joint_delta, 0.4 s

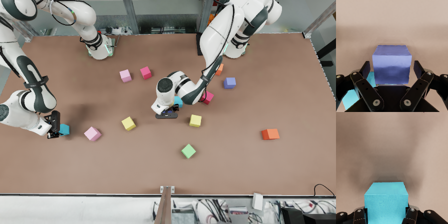R joints -25 38 12 -103 -11 140 -111, 635 -680 35, 0 0 -100, 97 24 0, 54. L joints -39 50 -9 -80 10 129 -52, 513 7 35, 0 0 -100, 2 -100 0, 88. Camera 830 28 935, -33 -2 -94, 0 100 -2

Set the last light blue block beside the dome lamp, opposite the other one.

R496459508471508488500460 L506454496459496494501499
